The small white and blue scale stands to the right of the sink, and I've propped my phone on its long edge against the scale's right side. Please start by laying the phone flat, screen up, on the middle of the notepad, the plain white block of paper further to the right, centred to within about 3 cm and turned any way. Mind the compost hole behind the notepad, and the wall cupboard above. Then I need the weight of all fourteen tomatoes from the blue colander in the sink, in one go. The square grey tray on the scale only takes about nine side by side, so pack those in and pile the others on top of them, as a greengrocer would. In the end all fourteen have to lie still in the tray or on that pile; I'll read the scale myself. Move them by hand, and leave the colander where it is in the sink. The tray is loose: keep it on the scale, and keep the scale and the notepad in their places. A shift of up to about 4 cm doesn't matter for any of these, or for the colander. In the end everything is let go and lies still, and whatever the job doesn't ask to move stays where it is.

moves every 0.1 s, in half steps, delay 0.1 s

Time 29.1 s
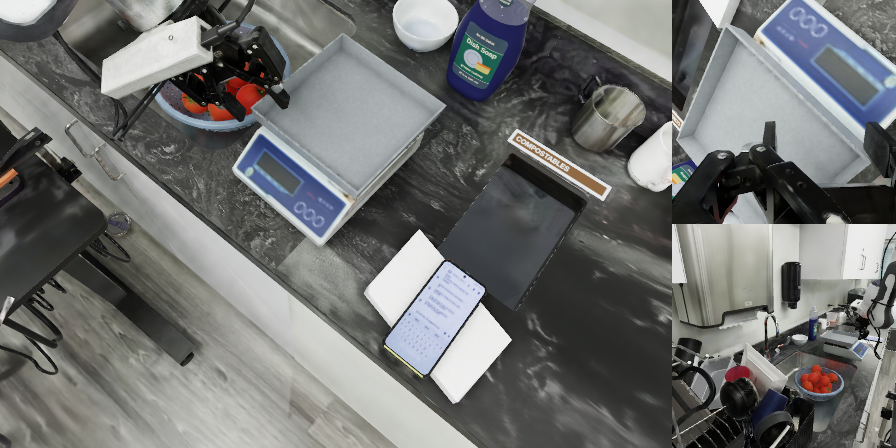C565 R490630349553584488416554507066e380501360

R464500561500492512500
R472498550499494508500
R473500554501494508500
R471502554501494510500
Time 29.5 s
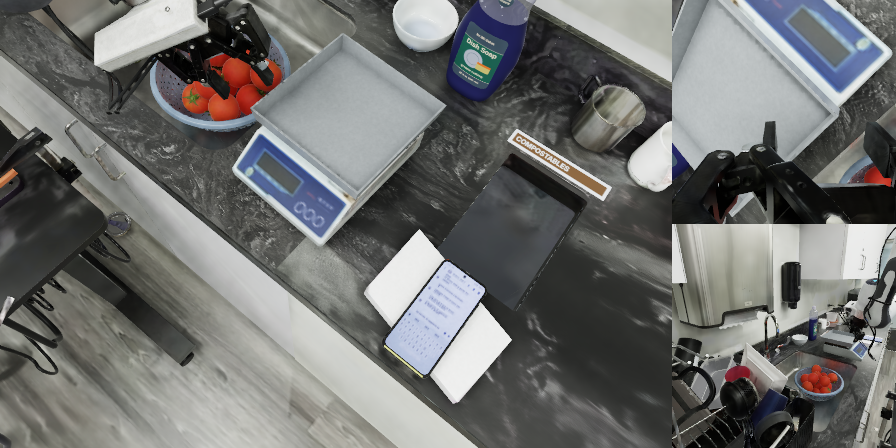C565 R484632359548587491413549502066e376500360

R468504563502494512500
R476502550501496510500
R475502556501496510500
R474504560501496510500
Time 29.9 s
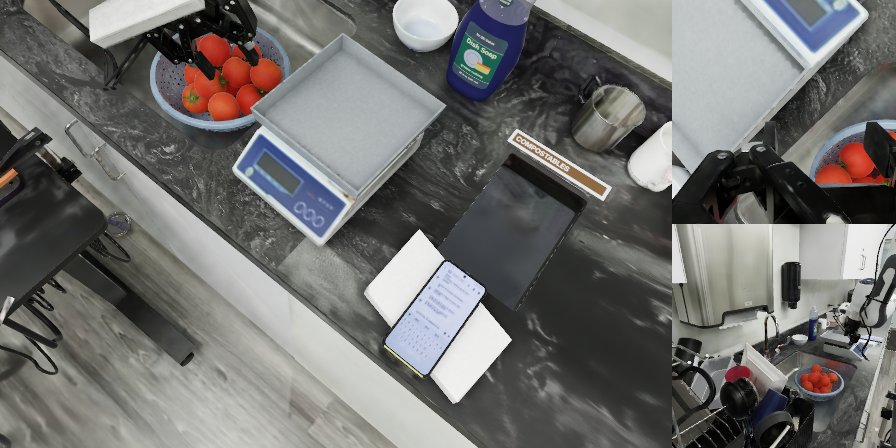C565 R479634368544590493410544498066e374499360

R471506568502494512500
R479502555503496508500
R481502557503496508500
R481504557501496510500
